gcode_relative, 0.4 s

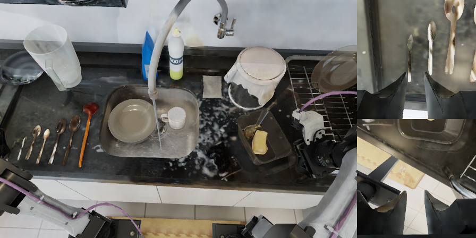R 179 -335 217, 35 22 -91, 50 -87 -2, 25. L 246 622 62, 58 8 -81, 0 -99 -10, 24. Camera -32 0 849, 48 1 -88, 4 -100 1

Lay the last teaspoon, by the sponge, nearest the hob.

T1 G91 G1 X0.0 Y0.0 Z0.0 A0.0 B0.0 C0.0 S24.9
T2 G91 G1 X-24.5 Y-39.1 Z61.0 A-10.2 B7.7 C-0.4 S25.4
